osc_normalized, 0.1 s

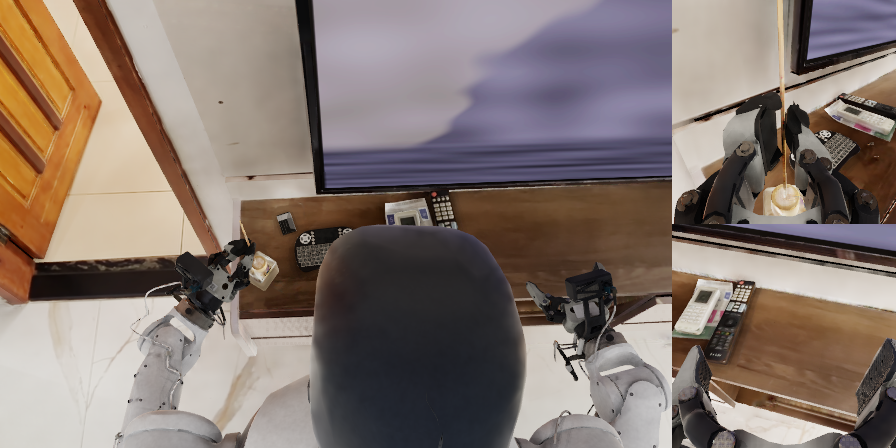R 360 -352 197, 93 25 -25, 27 -96 3, 120. L 416 227 183, 77 -60 23, -61 -79 0, 3. Camera -15 34 1248, 41 2 -91, 1 -100 -2

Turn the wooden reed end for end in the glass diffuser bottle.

[0.000, 0.000, 0.000, 0.000, 0.000, 0.000, -1.00, 0.000, -0.002, -0.004, 0.000, 0.000, 0.000, 1.00]
